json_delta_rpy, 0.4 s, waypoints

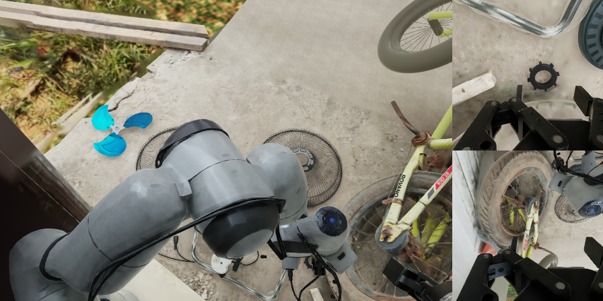R 347 -251 570, 47 2 -88, -2 100 1, 88. L 459 -124 56, 6 -9 -99, 87 49 1, 71. Camera 96 -53 1141, 41 29 -87, 58 -82 0

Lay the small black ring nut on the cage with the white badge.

{"left": {"position": {"x": 0.5, "y": -0.9, "z": -46.2}, "rotation": {"roll": -0.6, "pitch": 0.7, "yaw": -1.2}}}
